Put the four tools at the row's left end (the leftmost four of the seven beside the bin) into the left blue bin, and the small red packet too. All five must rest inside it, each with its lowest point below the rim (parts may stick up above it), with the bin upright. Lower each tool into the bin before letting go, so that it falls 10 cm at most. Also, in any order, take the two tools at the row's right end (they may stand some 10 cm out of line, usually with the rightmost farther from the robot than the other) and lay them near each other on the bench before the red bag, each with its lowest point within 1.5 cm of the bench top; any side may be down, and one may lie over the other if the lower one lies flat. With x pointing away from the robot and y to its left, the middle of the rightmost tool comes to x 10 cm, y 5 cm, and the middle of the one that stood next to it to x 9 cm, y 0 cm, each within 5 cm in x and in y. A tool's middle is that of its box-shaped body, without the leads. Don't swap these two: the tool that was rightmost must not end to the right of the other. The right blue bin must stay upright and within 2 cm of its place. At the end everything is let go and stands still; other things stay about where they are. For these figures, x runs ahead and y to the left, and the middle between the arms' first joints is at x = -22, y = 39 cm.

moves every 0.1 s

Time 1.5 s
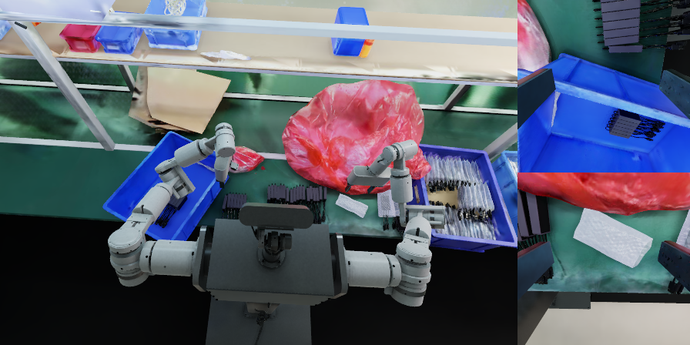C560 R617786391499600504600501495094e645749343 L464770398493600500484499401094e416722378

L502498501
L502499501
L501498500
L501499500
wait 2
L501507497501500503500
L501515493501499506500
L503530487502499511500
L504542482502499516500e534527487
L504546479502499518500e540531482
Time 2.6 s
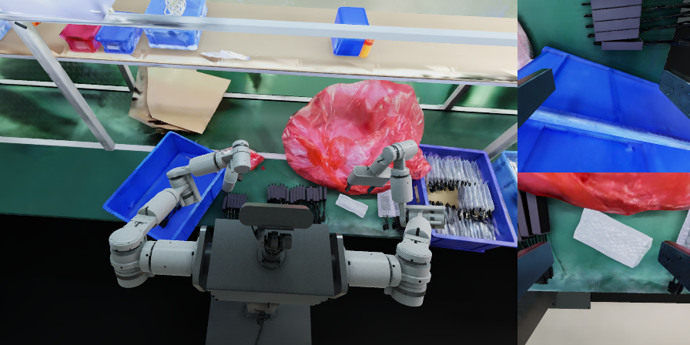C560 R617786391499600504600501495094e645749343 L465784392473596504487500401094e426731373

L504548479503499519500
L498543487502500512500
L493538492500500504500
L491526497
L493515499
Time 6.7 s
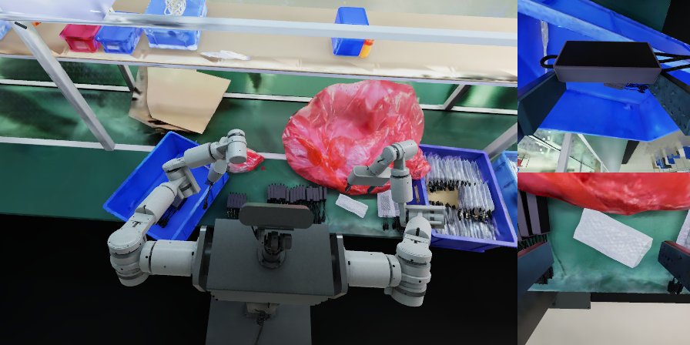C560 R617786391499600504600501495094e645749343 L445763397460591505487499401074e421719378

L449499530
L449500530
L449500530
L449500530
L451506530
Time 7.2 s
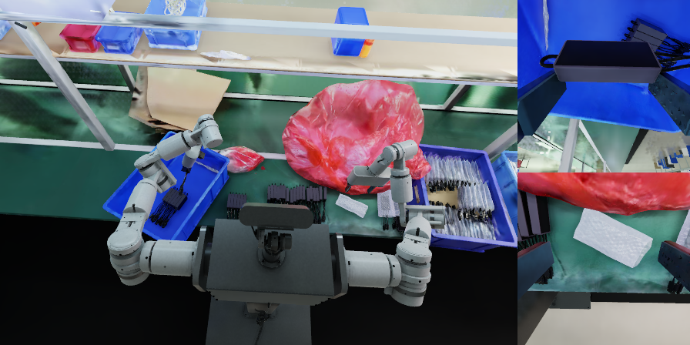C560 R617786391499600504600501495094e645749343 L418764414460591505486499401074e398717378

L452511529500500500490e471506494
L465530520e481523491
L478548512
L490556505
L497558500
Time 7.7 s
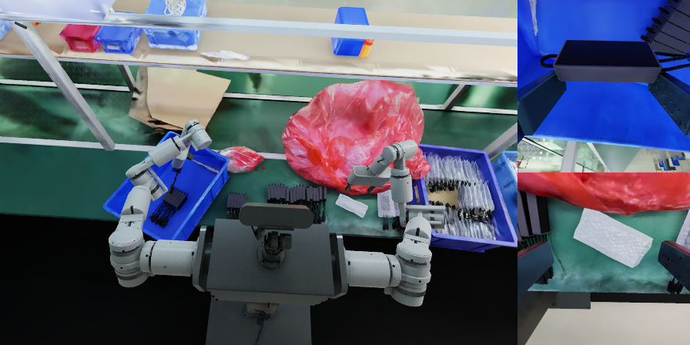C560 R617786391499600504600501495094e645749343 L405785422460592505486499401074e389727374

L499556499e505540486
L500554499e509540485
L501543498
L500531499
L500522500
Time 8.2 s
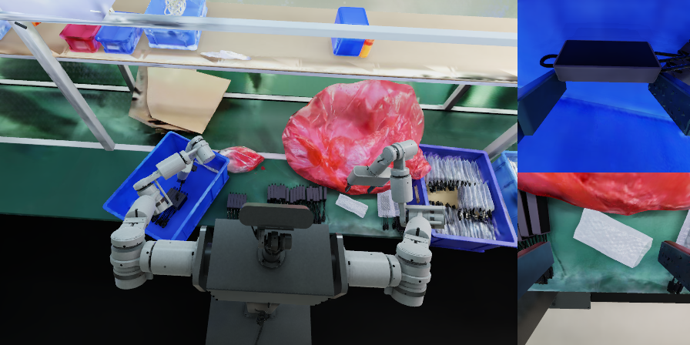C560 R617786391499600504600501495094e645749343 L404808422460591505487499401074e392741369

L500517499e506516492
L500509500e505513494
L501503499
hold
hold
hold
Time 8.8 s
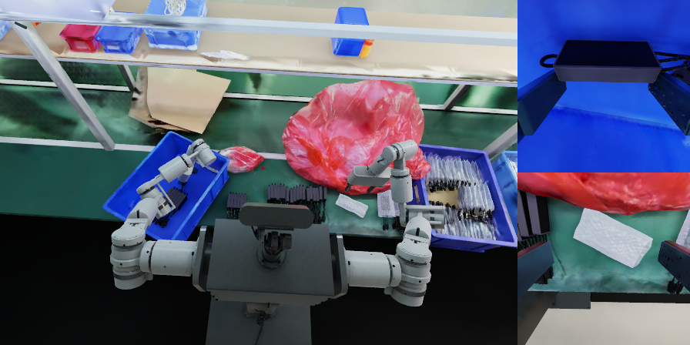C560 R617786391499600504600501495094e645749343 L404811421460591505486499401074e393744367

L499500500500500500520
L500500500500500500520
L500500500500500500513
hold
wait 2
L500489500
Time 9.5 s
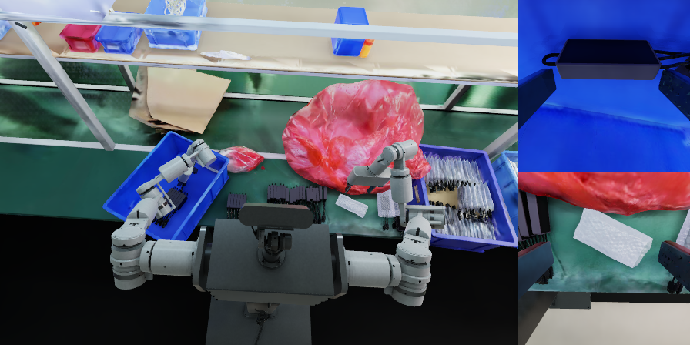C560 R617786391499600504600501495094e645749343 L404810421460591505486499401093e393743367

L500478500
L500460500
L500445500
L500440501
L501439500
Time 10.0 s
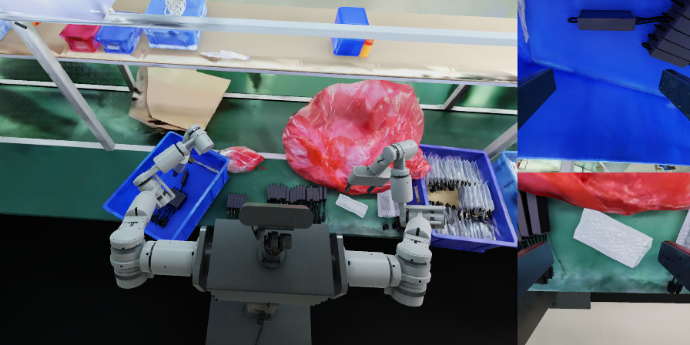C560 R617786391499600504600501495094e645749343 L404785421459591504487499401093e394734372

L516446493501499499500
L530454487
L544474481500499498500
L553490477500498497500e531494505
L555498475499499497500e531495503
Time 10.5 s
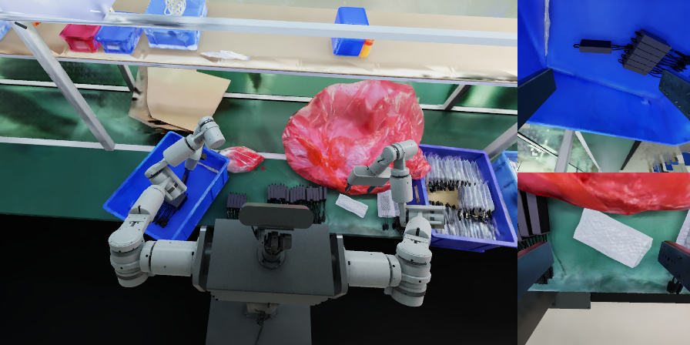C560 R617786391499600504600501495094e645749343 L425769412463593504491500400093e407727376

L555499475499500497500
L556500475500499497500
L556500475500498498500
L556500474499499498500e534489499
L556501474499499497500e530484499
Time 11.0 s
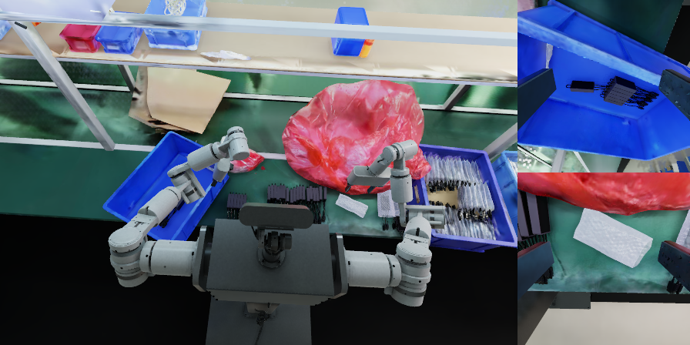C560 R617786391499600504600501495094e645749343 L456769398467594502494500400093e427727375

L548516477500499497500
L542531478500499498500
L522547484
L506557490e492529491
L496555494e486529491
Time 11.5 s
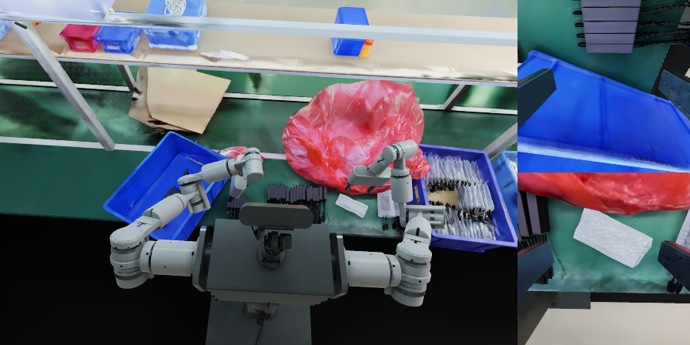C560 R617786391499600504600501495094e645749343 L469791389470595501495500400093e434735370

L492550497
L493535498
L493521499
L496509500e500515491
L499502500e503511492
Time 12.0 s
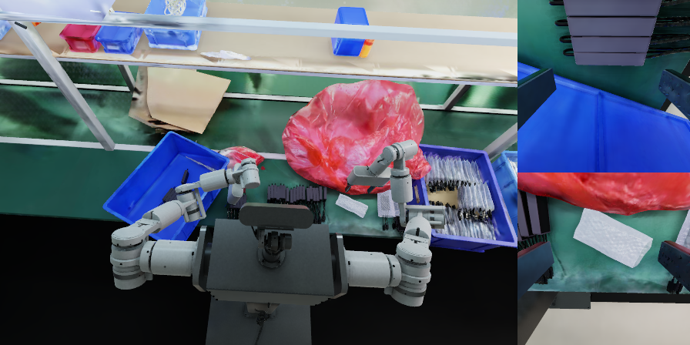C560 R617786391499600504600501495094e645749343 L466804389469595501495500400093e430745366

hold
hold
hold
hold
hold
L499507499
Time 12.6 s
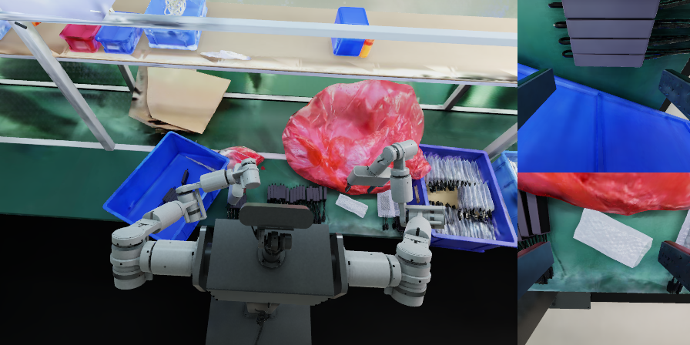C560 R617786391499600504600501495094e645749343 L466805389469595501495500400093e430746365

L498513499500501500500
L498513499
L498511499e502516488
L497511499e503517487
L497512498
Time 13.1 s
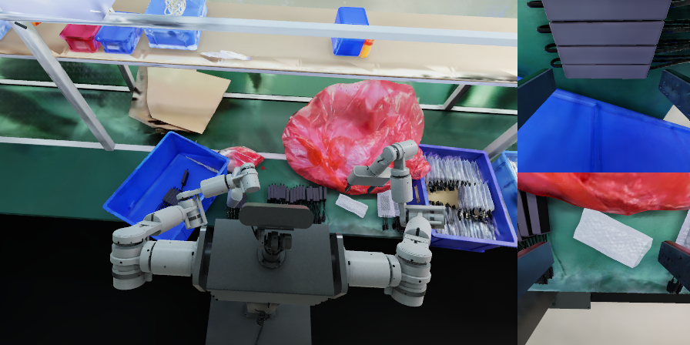C560 R617786391499600504600501495094e645749343 L465811388469595502494500400093e430751361

L497509500
L497508500
L499505500e502508493
Le503507493
hold
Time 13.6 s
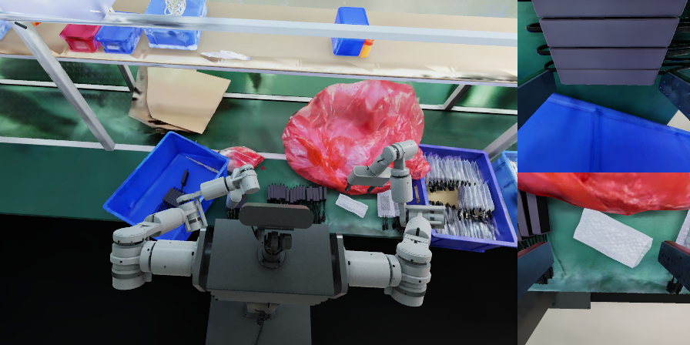C560 R617786391499600504600501495094e645749343 L464814389469595502494500400093e430754359

hold
hold
L500500500500501500466
L499500500500501500466
L500500500500500500477
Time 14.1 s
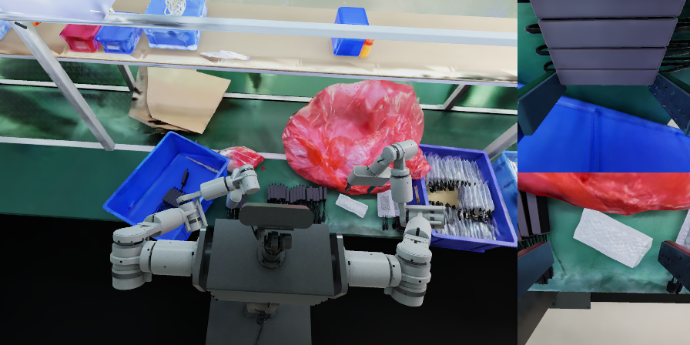C560 R617786391499600504600501495094e645749343 L464814388469595502494500400074e430754359

L500500500500500500486
L500500500500500500486
L500500500500500500486
L500489500
L500478500
L500461501
L500446501500501500490
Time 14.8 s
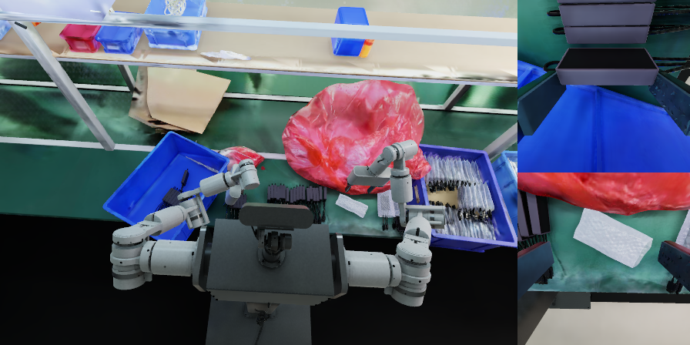C560 R617786391499600504600501495094e645749343 L463801389469595502493500400074e432749362

L500441502500503500490
L501440503501504500490
L499440503501504500490e501459522
L497440504500504499490e492449526
L478451514500505500490
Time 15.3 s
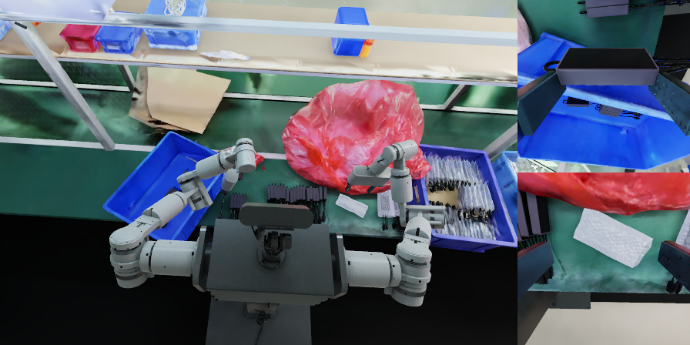C560 R617786391499600504600501495094e645749343 L462769391470595504486500401074e432730372

L462464523500505500490
L453482527500504500490
L449496529501503500490
L447500529501503500490e441483507
L446500529500503500490e442480504
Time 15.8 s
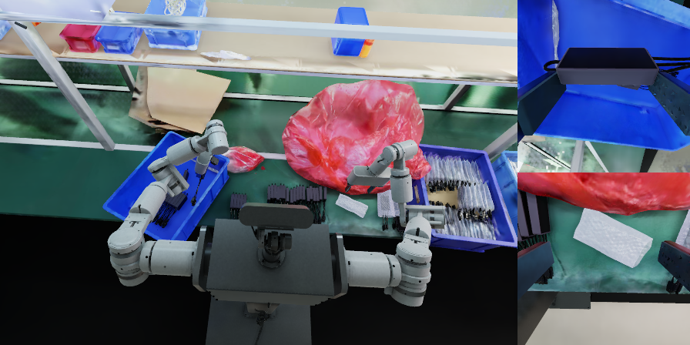C560 R617786391499600504600501495094e645749343 L436763406471595507477500403074e407721378

L445503529500503500490
L448507528500503500490
L459526522
L471544516501501500490
L485555507
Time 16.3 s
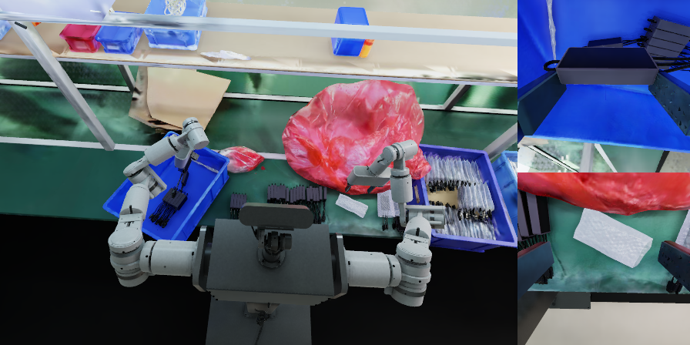C560 R617786391499600504600501495094e645749343 L415777418471595509473501404074e388724374

L495559501e500542486
L500559499e507543485
L500558498
L500545499
L500533500
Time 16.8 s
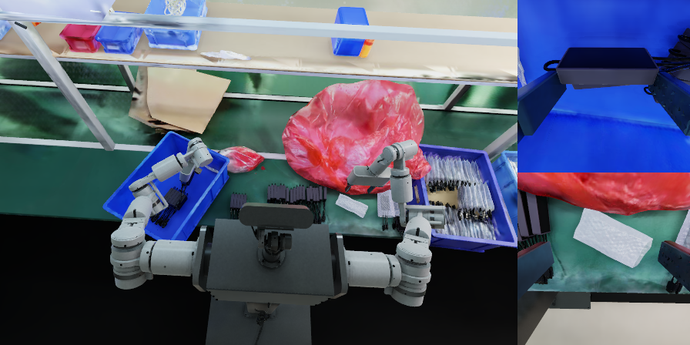C560 R617786391499600504600501495094e645749343 L414804418471595509473501404074e388741367

L501523500e509520491
L500518499e510519492
L501510499
L500502500
hold
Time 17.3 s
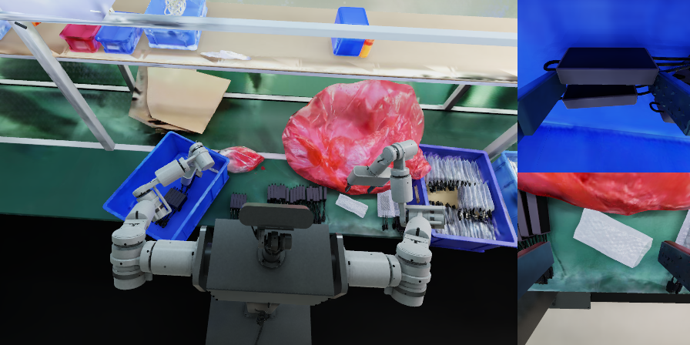C560 R617786391499600504600501495094e645749343 L413811417471595508473500404074e390746365

hold
hold
L500500500500500500520
L500500500499500500520
L500500500500500500513
hold
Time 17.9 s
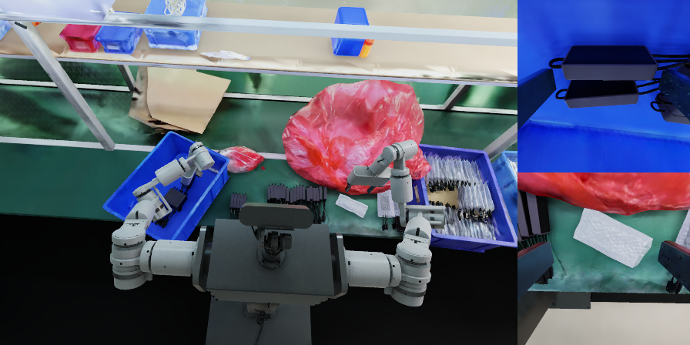C560 R617786391499600504600501495094e645749343 L414810418471595508472500404093e390746365

hold
hold
L500489500
L501479500
L501461501
L500447501
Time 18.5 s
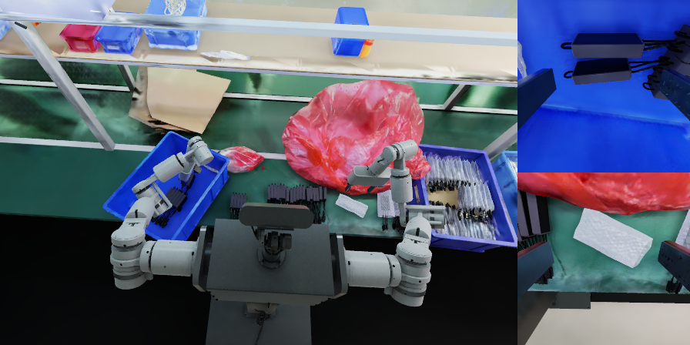C560 R617786391499600504600501495094e645749343 L413798418471595508472500404093e390741368

L500442501e506475514
L501442500e507471515
L514446495500499500500
L527451491500497499500
L542471484500496498500
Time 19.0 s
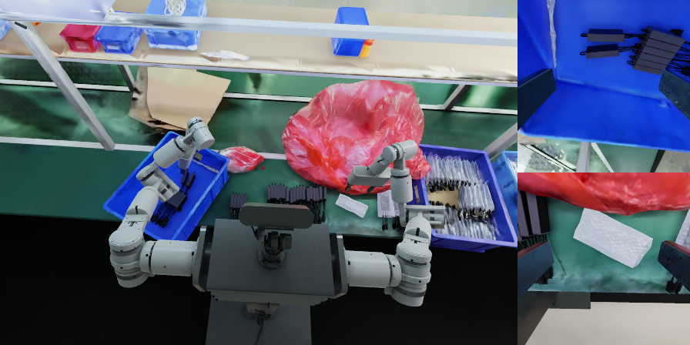C560 R617786391499600504600501495094e645749343 L422770415471596507476500403093e399729375

L552489479499495498500e532489507
L555497477499496497500e532490505
L554499477500496497500
L555500477499495498500
L555500477499495498500
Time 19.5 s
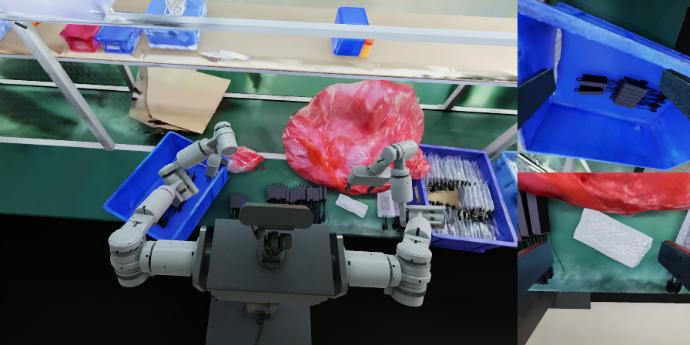C560 R617786391499600504600501495094e645749343 L452768402476597503487500401093e419726376

L555501477499496497500e534489498
L554502477499495497500e531485498
L546517479500496498500
L539533480500497498500
L520547486
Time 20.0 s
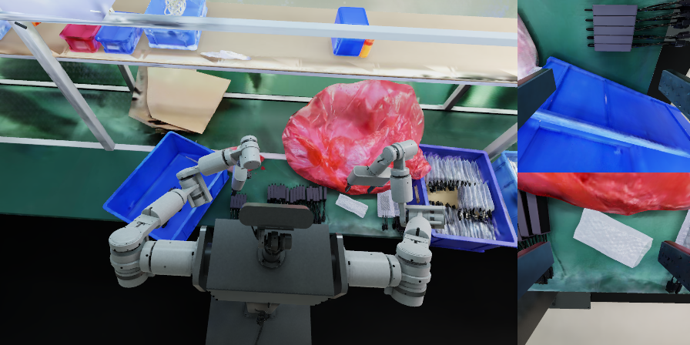C560 R617786391499600504600501495094e645749343 L476779391480598501495500400093e434728372

L505556491
L497553495
L495548496
L495534498
L496521499e502521487
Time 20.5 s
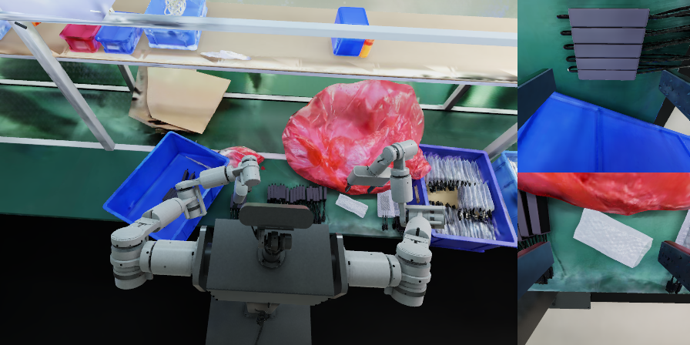C560 R617786391499600504600501495094e645749343 L475802389479598501495500400093e431742367

L498509499e505515490
L500503498
hold
hold
L499506500
L498512499
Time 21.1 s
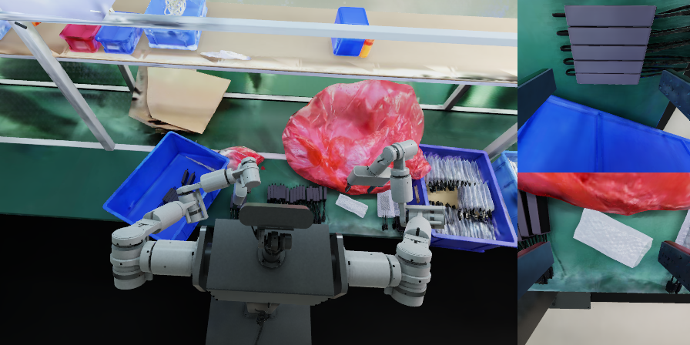C560 R617786391499600504600501495094e645749343 L474805388480598501495500400093e431746365

L498513499500501500500
L498512500e504515488
L498511499e506517486
L498511499
L498510500
